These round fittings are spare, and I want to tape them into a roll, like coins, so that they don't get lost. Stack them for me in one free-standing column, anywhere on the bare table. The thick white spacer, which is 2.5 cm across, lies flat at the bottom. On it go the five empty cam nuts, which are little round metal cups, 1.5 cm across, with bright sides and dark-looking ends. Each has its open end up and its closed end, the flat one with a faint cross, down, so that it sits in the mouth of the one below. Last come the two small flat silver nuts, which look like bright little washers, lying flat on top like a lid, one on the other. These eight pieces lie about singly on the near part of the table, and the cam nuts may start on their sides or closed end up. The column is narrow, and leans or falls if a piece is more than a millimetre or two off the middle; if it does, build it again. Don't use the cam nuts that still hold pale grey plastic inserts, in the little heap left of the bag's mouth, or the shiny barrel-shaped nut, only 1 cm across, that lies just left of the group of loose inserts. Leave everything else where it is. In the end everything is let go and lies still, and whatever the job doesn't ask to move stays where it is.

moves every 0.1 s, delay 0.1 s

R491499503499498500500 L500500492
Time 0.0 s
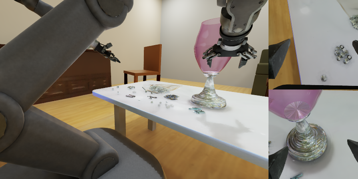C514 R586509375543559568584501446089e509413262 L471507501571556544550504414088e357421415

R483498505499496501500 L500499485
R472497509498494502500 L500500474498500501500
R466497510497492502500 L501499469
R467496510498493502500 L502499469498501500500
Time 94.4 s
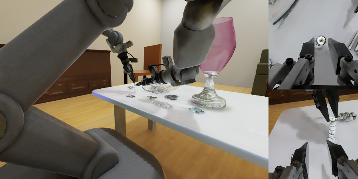C514 R504538437436535568573503568028e530461315 L502539456542590490474501403022e409413498

hold
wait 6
Re515495500
Re530490500
R500502496e536487501
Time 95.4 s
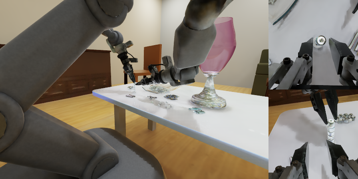C514 R504537438436534569574503567028e533460315 L502539456542590490474501403024e409413498

R500501497e537486504
R500501498e539484506
R501502497e542482509
R502503496e543480512
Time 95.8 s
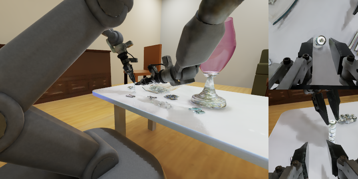C514 R503537438435534568573502568028e545456316 L502539456542590490474501403024e409413498

R503504495e543479515
R504504495e542478518
R505505495e540477520
R505504495e533480519
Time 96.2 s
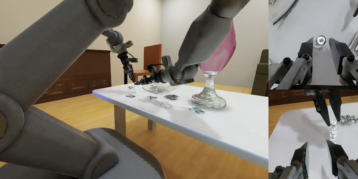C514 R502537439435534568573502569028e556451320 L502539456542590490474501403024e409413498

R506504495
R506503496
R505502499
R503501499
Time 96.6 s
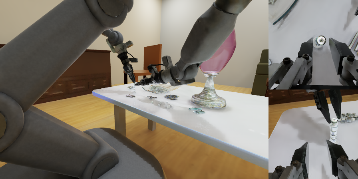C514 R503538438435535568573502568028e562448323 L502539456542590490474501403024e409413498

R502501499
R502501499
hold
hold
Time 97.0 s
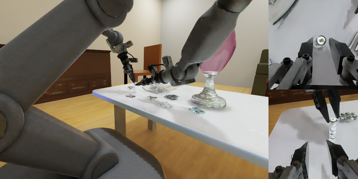C514 R503538437436535568573502568028e564447324 L502539456542590490474501403024e409413498

hold
hold
R506499495497501498500 L498492501
R512499491495502495500 L496485501
